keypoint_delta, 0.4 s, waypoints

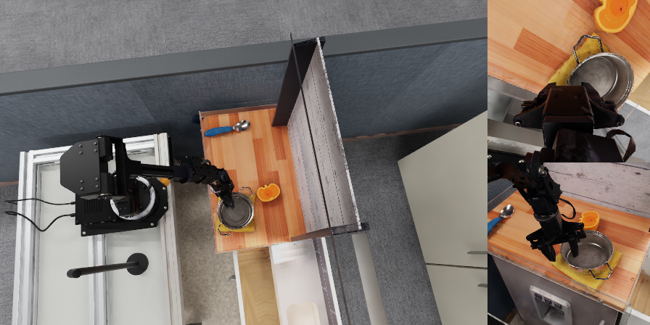R -52 847 133, 13 98 -16, 62 -21 -76, 35. Camera 887, 0 96 27, 100 0 0

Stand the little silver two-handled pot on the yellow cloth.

R494433508497502505503500498
